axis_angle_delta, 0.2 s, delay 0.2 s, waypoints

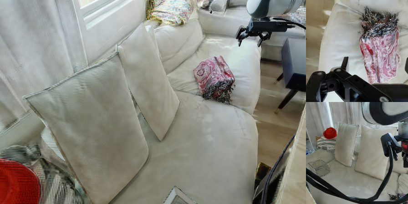R 464 -427 376, 9 -14 -99, 87 50 0, 87. Camera 278 544 845, 48 -54 -69, -78 -62 -5

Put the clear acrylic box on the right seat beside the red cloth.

position: 0.5 4.1 -0.9; rotation: 0.64 0.08 -0.76 0.2; gripper: 5.3
